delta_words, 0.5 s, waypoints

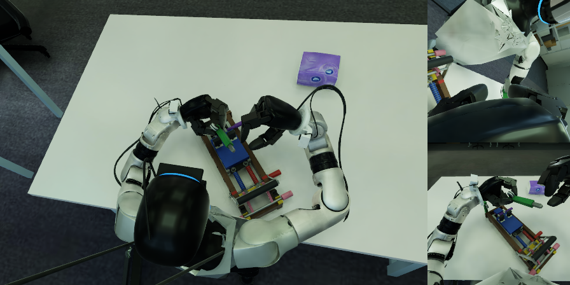R -15 640 325, -72 44 -53, -56 -82 8, 24, tips -29 70 128, -28 102 123, -56 44 53. L -80 674 377, 51 -13 -85, 77 -38 52, 13, tips 21 72 121, 26 97 122, 53 40 49. Camera 902, -12 88 45, 99 14 0

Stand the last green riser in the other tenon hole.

R right 2 tipnear 1 open 7i500500500m500500500 L right 0 close 13
